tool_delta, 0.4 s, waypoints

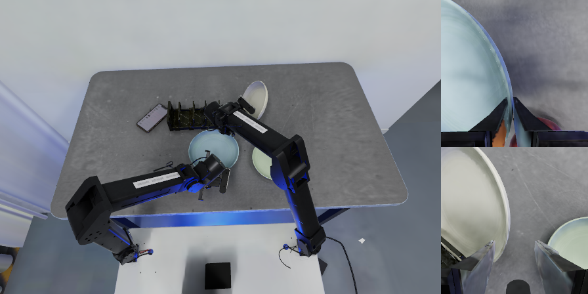R 114 750 539, 60 60 53, 63 5 -77, 38. L -60 818 355, 10 85 51, -18 52 -83, 5. Camera 889, -1 87 49, 100 1 0

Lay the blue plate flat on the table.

R503493508496508503499 L499499500501500500495
